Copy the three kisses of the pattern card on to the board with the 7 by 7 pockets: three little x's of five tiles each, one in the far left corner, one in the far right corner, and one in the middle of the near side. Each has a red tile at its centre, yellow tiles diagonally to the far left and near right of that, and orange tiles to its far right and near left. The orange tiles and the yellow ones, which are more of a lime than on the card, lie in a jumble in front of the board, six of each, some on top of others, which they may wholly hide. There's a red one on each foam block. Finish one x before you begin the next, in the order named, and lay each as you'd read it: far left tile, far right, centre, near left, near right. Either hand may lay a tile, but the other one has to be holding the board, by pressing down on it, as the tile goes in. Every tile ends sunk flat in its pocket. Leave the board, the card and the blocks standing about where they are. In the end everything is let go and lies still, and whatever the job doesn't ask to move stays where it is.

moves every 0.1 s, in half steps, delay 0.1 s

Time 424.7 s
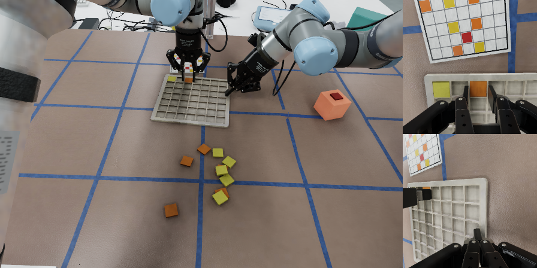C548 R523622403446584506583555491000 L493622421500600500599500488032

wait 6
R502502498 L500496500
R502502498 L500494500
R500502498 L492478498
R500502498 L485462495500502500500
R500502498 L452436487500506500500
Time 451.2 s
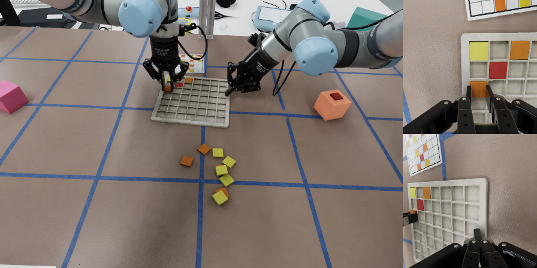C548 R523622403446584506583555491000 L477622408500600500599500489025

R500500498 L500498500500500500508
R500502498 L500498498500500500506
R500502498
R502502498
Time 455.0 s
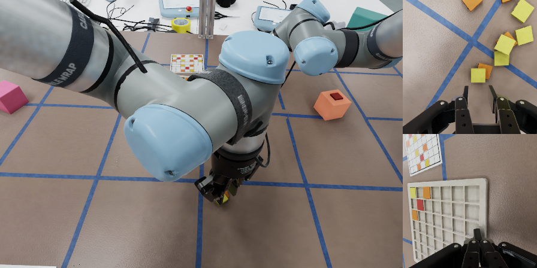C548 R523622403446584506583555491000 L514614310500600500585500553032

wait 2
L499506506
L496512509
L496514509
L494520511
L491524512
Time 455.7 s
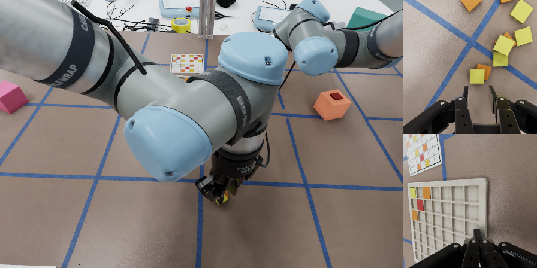C548 R523622403446584506583555491000 L515615311501600500585499553032

L494520511
L494522511
L494524511
L494526507
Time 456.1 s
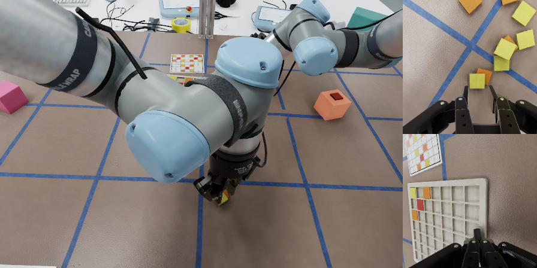C548 R523622403446584506583555491000 L514617312501600500585499553032

L495528505
L495526503
L498524502
L498518502
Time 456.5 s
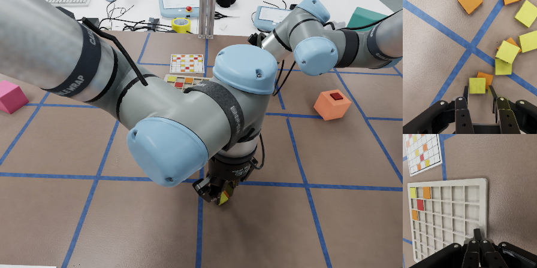C548 R523622403446584506583555491000 L514620313501600500585499553032

L498514502
L498510502
L498506502
L498504500
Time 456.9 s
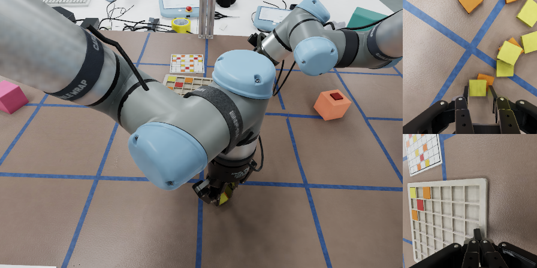C548 R523622403446584506583555491000 L514621313501600500585499553032

L498504500
hold
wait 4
R501502496
R501502496 L500498500500500500467
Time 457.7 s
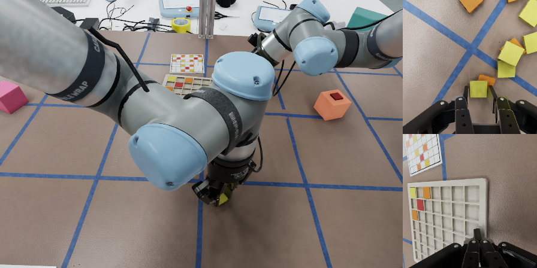C548 R523622403446584506583555491000 L513622313500600500585500553032

R501502496 L500498500500500500467
R500502498 L500498500500500500467
R500502498
R500502498 L500500500500500500475
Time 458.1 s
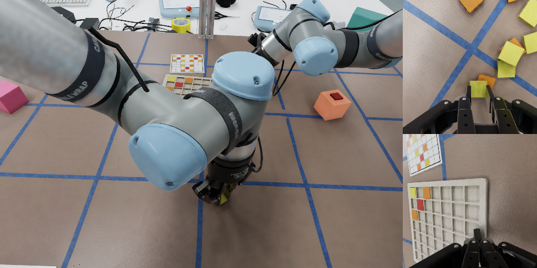C548 R523622403446584506583555491000 L513622313500600500585500553025

L500500500500500500475
L502500500500500500475
L502500500
L502500500
L502500502
L502500502
L500500500
hold
L498496500
L498490500
L497474503
L498458510500502500490
L491454541500508500490
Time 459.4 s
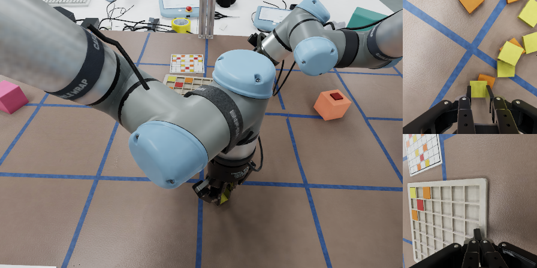C548 R523622403446584506583555491000 L513621313500600500585500553025

L485458568500514500490
L473468615502524500490
L465480652502532500490
L456488683502538500490
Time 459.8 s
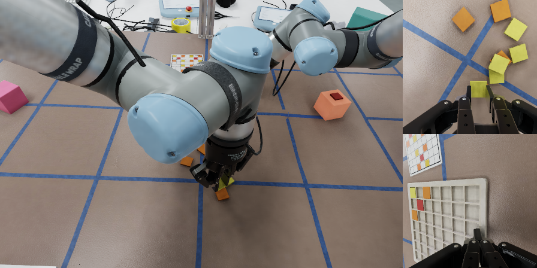C548 R523622403446584506583555491000 L512616320500600500588500548025

L450496702500542500490
L448498714500544500490
L444500719500544500490
L444500721500546500490
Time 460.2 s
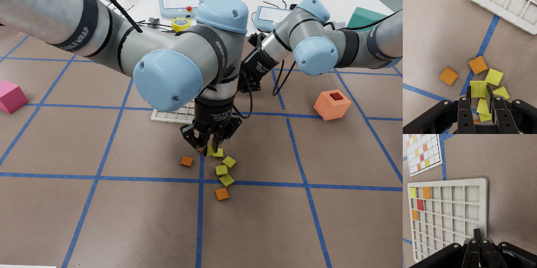C548 R523622403446584506583555491000 L507615344500600500594500533025

L444500723500546500490
L444500723500546502490
L446500724500546502490
L447502718500544502490
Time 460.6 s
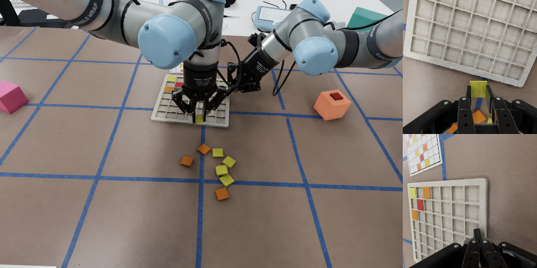C548 R523622403446584506583555491000 L500615370500600500599500514025

L446502711500544500490
L455514681500538500490
L461526651500532500490
L473530605500522500490
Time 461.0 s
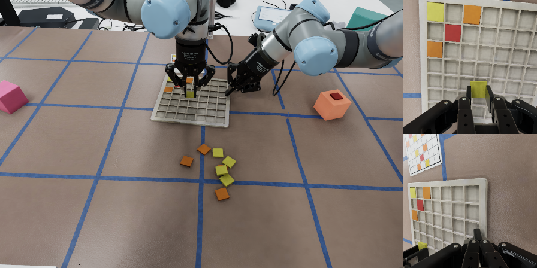C548 R523622403446584506583555491000 L495615395499600500600501497025

L481532570500514500490
L488524538500508500490
L493516521
L496508509
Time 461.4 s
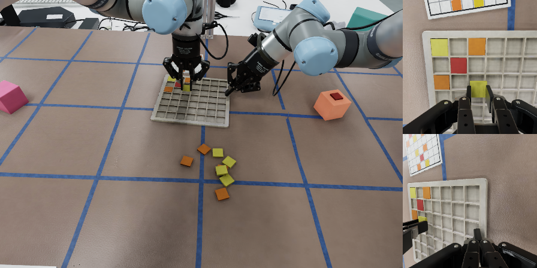C548 R523622403446584506583555491000 L492619405499600500599501489025

L499504506
L499502504
hold
hold
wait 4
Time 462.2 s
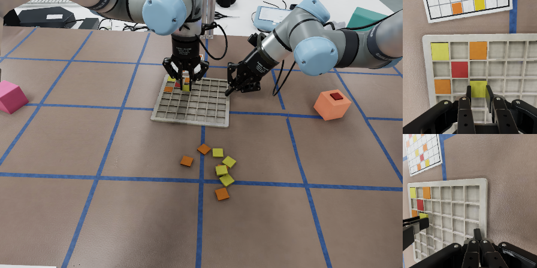C548 R523622403446584506583555491000 L492620406499600500599501489025

L500504498
L500506498
L500510498
L499512496
L499512496
L499510496
L498508498
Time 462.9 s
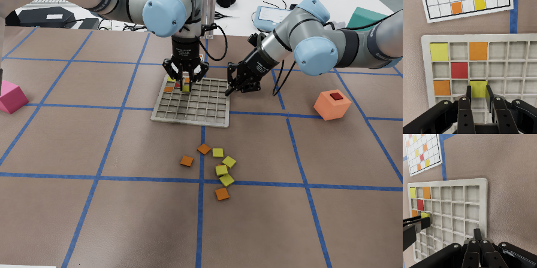C548 R523622403446584506583555491000 L492621406500600501599501489025

L500506498
L500504498
hold
hold
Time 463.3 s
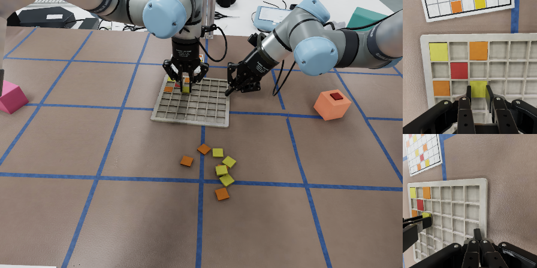C548 R523622403446584506583555491000 L492621406499600501599501489025

hold
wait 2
L500500500500500500514
L500500500500500500508
L500500500500500500508
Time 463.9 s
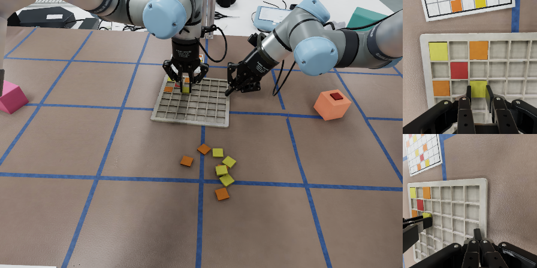C548 R523622403446584506583555491000 L492622406499600500599501489025

L500500500500500500508
L500500500500500500506
hold
hold
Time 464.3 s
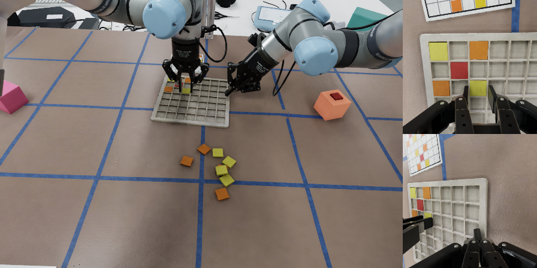C548 R523622403446584506583555491000 L492622406499600500599501489032

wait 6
L500494500
L500490500
L496476501499500496500
L490462506498500489500
L472458516498500473467
L453462527495500456467
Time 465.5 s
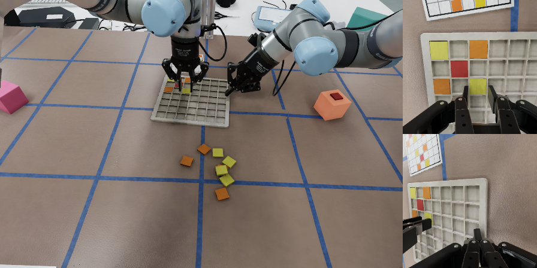C548 R523622403446584506583555491000 L491620406501600500599499489033

L433472537494500435467
L418480548493500421490
L416484549493500419479
L420486548495500421493
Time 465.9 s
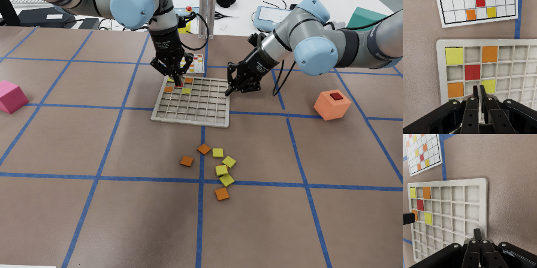C548 R523622403446584506583555491000 L484617409524597496596476489003

L437492537497500440500
L453500527497500456500
L470504516498498473500
L484504509499498485500
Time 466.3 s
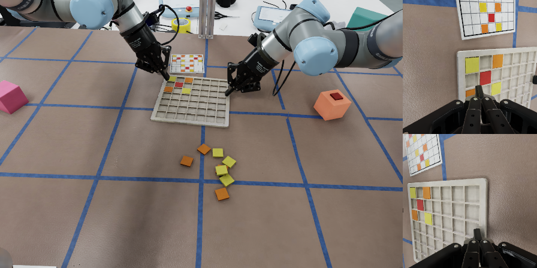C548 R523622403446584506583555491000 L477616414549587494586450490000

L491502504500500492500
L495502503
L496502501
L498502502
